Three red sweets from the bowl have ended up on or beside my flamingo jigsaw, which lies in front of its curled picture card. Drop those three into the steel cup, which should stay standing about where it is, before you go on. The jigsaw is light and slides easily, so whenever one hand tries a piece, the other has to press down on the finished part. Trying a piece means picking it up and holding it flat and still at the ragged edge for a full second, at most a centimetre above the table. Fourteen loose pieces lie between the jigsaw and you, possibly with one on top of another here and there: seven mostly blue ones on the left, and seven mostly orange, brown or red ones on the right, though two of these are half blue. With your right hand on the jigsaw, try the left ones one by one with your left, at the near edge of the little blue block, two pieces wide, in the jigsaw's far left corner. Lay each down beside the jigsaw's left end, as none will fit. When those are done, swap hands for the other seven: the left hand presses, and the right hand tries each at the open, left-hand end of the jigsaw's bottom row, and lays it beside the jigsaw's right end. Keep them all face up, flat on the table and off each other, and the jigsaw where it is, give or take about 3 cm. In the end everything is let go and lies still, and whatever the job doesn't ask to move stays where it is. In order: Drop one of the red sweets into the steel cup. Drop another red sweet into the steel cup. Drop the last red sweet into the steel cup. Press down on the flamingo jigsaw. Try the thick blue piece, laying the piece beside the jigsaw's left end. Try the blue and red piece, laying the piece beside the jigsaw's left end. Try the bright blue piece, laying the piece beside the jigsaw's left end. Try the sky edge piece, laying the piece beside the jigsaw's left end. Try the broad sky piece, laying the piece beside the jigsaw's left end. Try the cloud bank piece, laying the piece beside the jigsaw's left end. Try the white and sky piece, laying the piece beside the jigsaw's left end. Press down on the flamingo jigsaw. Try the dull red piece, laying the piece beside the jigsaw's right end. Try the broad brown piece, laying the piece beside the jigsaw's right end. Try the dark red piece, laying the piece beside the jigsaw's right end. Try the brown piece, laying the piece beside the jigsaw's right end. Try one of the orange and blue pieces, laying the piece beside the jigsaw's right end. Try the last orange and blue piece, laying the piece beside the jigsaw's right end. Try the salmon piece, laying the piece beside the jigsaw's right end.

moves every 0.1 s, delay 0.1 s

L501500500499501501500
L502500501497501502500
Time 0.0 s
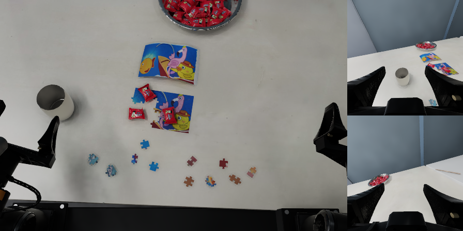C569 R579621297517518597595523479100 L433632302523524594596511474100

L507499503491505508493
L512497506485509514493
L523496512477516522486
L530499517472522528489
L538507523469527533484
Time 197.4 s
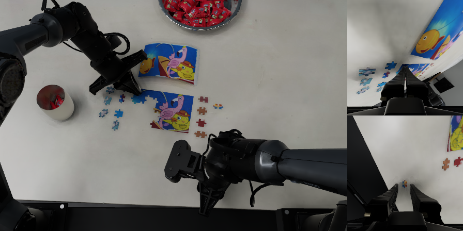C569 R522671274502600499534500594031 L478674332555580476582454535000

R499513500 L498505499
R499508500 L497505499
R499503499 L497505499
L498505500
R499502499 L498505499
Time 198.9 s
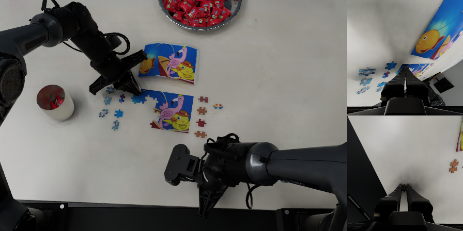C569 R521675274502600499533500594012 L478674332555580476582454535000

R498472502500500500490 L498505499
R488471511500498501490 L497505499
R480476519 L498505499
R464484535500495501490 L498505499
R453492547500493500490 L497505499
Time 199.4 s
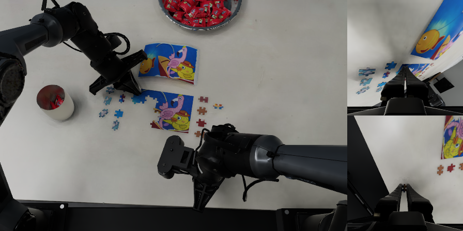C569 R516668278501600499532500595012 L478674332555580476582454535000

R444497557499491499490 L497505499
R440498561499490499490 L498505499
R444498558499490499490 L498505499
R450497553499491499490 L497505499
R465500539499493499490 L498505499
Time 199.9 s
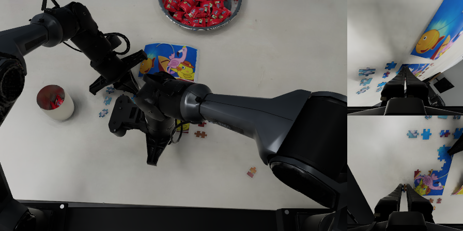C569 R492668301501600499520500598012 L478674332555580476582454535000

R477503527499495499490 L498505499
R491510514499497498490 L498505499
R498515507 L498505499
R501512504 L497505499
R500507504 L497505499
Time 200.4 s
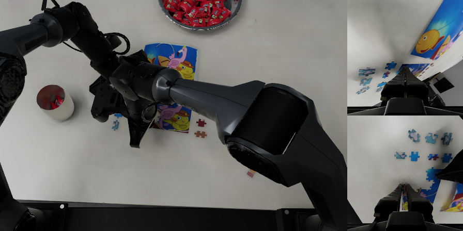C569 R484674309504600497515502599012 L478674332555580476582454535000

R499501505 L498505499
R499498505 L498505499
R499497505 L497505500
R499497505 L497505499
R499497505 L498505499
R499497505 L498505499
R499497504 L498505499
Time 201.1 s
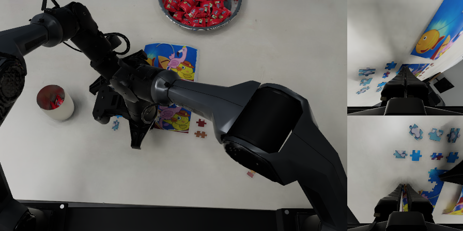C569 R484675309504600497514502599012 L478674332555580476582454535000

R499498503 L497505499
R499498502 L497505499
R499498501 L498505499
L498505499
L497505499
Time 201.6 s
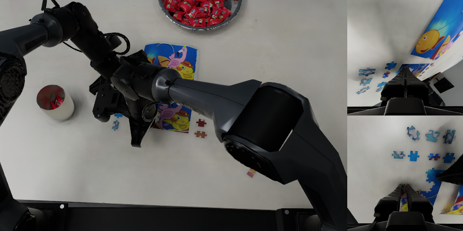C569 R484674310503600498514502599012 L478674332555580476582454535000

L497505499
L498505499
L498505499
L498505499
L497505499
L497505499
L498505499
L498505499
L497505499
L497505499
L498505499
R500498500 L498505499
R500497500 L498505499
R504493500 L498505499
R508489501 L497505499
R525488503 L497505499
R541490504 L498505499
R562496506 L498505499
R573499509 L498505499
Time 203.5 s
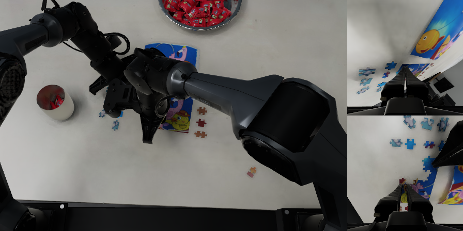C569 R493670311503600498514502599012 L478674332555580476582454535000

R576500510 L497505499
R574501510 L497505499
R559504507 L498505499
R545507505 L498505499
R525512501 L498505499
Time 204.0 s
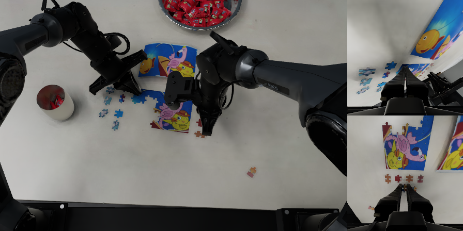C569 R523670315503600498515502599012 L478674332555580476582454535000

R512515499 L497505499
R503513498 L497505499
R501512497 L498505499
R501510496 L498505499
R502509495 L498505499
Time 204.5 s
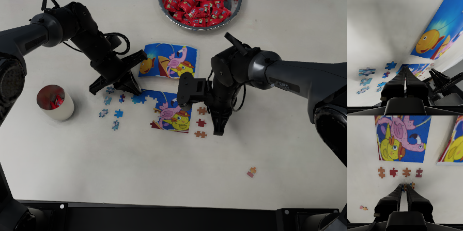C569 R527673317502600500513500599012 L478674332555580476582454535000

R502507495 L497505499
R502507495 L497505499
R502507494 L498505499
R502507494 L498505499
R502506495 L498505499
R501503498 L497505499
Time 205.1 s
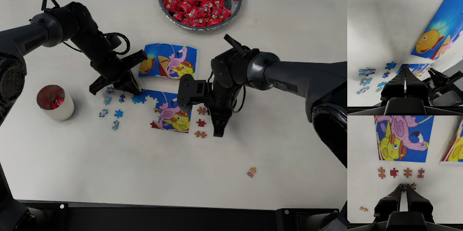C569 R527674315502600498514501599012 L478674332555580476582454535000

L497505499
L497505499
L498505499
L498505499
L497505499
R500500500500500500514 L497505499
R500500500500500500508 L498505499
L498505499
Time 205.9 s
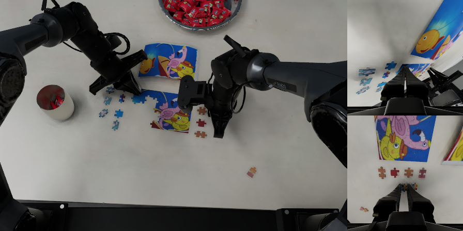C569 R527675315502600498514502599021 L478674332555580476582454535000

L498505499
L497505499
L497505499
L498505499
R500497500 L498505499
R500494500 L497505499
R501484498500499500500 L497505499
R501474497501497501500 L498505499
R507473485501487501500 L498505499
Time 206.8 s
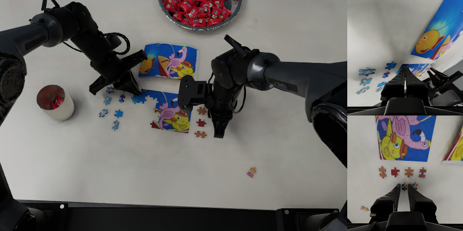C569 R527673315502600498514502599020 L478674332555580476582454535000

R513477475500477501500 L497505499
R524487454499461500511 L497505499
R531493440499449499511 L498505499
R533496434500442500509 L498505499
R531496436502440501500 L497505499
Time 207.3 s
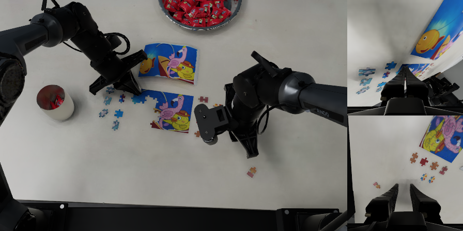C569 R539667296503600496461504592032 L478674332555580476582454535000

R524497450502451502500 L497505499
R518499462502461502500 L498505499
R509502479502476501500 L498505499
R503505490502487501500 L497505499
R499504497502494501500 L497505499
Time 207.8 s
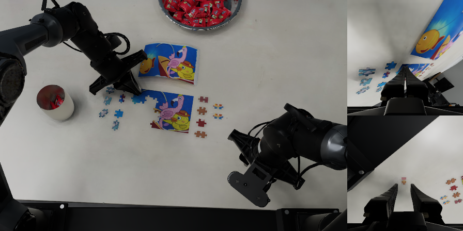C569 R546667281502600497422503563033 L478674332555580476582454535000

R499503500501497501500 L498505499
L498505499
R500501498 L498505499
R501501497 L498505499
R501501497 L497505499
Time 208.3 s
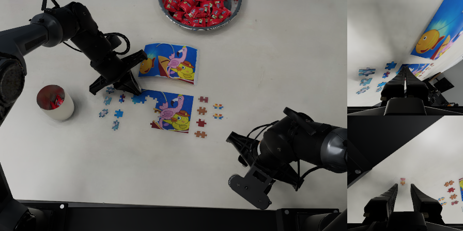C569 R546668281500600499420501560033 L478674332555580476582454535000

R500501498 L497505499
L498505499
L498505499
L497505499
L498505499
L498505499
L497505499
L497505499
L498505499
R501501500 L498505499
R501502499 L497505499
R501508497 L497505499
R501514496500499500500 L498505499
